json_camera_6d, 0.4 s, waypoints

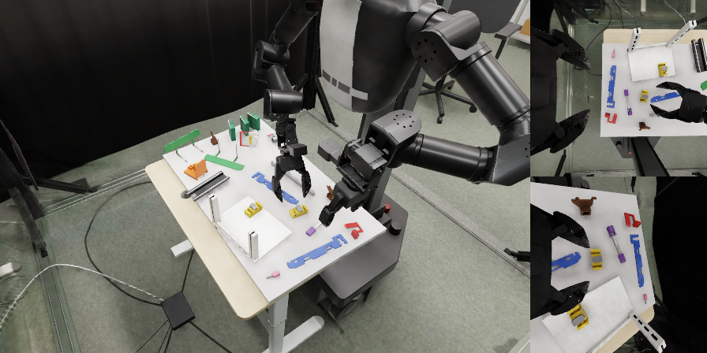R 99 84 1222, 12 96 24, -96 18 -24, 80. L 206 122 965, -8 63 77, 83 -39 40, 92. Camera 964, 0 -72 -70
{"right": {"position": [0.099, 0.084, 1.222], "rotation": [0.271, 0.199, -0.942, -0.955, 0.176, -0.238], "gripper": 0.080}, "left": {"position": [0.206, 0.122, 0.965], "rotation": [-0.549, -0.675, 0.493, 0.832, -0.387, 0.397], "gripper": 0.092}}

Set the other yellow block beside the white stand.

{"right": {"position": [0.111, 0.085, 1.221], "rotation": [0.364, 0.194, -0.911, -0.908, 0.292, -0.301], "gripper": 0.080}, "left": {"position": [0.206, 0.122, 0.965], "rotation": [-0.549, -0.675, 0.493, 0.832, -0.387, 0.397], "gripper": 0.092}}
